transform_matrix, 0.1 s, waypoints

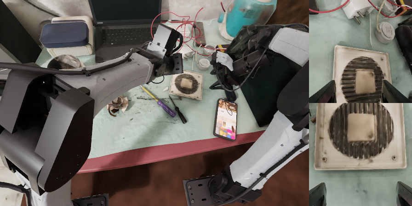R 386 -318 75, 19 49 -85, 94 -34 1, 75. L 440 -157 113, 49 -58 -65, -31 -82 48, 49. Camera 73 5 533, 45 -12 -89, -14 -99 6
right matrix: 0.285 0.940 0.188 0.386 0.802 -0.341 0.490 -0.318 0.525 0.011 -0.851 0.075; gripper: 0.075
left matrix: 0.811 -0.315 0.493 0.440 0.033 -0.817 -0.575 -0.157 0.584 0.483 -0.653 0.113; gripper: 0.049

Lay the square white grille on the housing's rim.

right matrix: 0.291 0.941 0.172 0.381 0.790 -0.338 0.512 -0.315 0.540 -0.013 -0.842 0.059; gripper: 0.074
left matrix: 0.829 -0.304 0.469 0.434 0.006 -0.834 -0.551 -0.152 0.559 0.460 -0.690 0.071; gripper: 0.050
